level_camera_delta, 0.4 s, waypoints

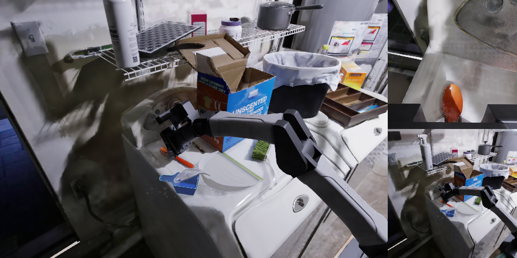R -72 551 624, -58 69 43, 61 0 80, 26. Camera 564, 1 57 82, 100 -1 0

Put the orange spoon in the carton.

R500504501500500500491
